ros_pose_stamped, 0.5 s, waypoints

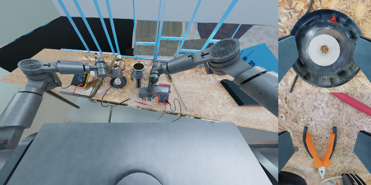R 387 -73 43, 14 1 -99, -8 100 0, 78. L 576 206 84, 42 -5 -91, -14 -99 -1, 70. Base. Head 0 58. Camera 76 -1 625, 53 0 -85, 0 -100 0
right_pose: {position: {x: 0.3870, y: -0.0729, z: 0.0429}, orientation: {x: -0.042, y: 0.997, z: 0.004, w: 0.069}}
right_gripper: {position: 0.0781}
left_pose: {position: {x: 0.5764, y: 0.2064, z: 0.0839}, orientation: {x: 0.974, y: -0.069, z: 0.217, w: 0.012}}
left_gripper: {position: 0.0697}
base: {forward: 0.0000, left: 0.0000, turn_left: 0.000}
head: {pan: 0.000, tilt: 1.012}

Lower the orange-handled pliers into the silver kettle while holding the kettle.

right_pose: {position: {x: 0.3916, y: -0.0751, z: 0.0172}, orientation: {x: -0.042, y: 0.997, z: 0.002, w: 0.064}}
right_gripper: {position: 0.0739}
left_pose: {position: {x: 0.5765, y: 0.2063, z: 0.0840}, orientation: {x: 0.974, y: -0.069, z: 0.216, w: 0.011}}
left_gripper: {position: 0.0701}
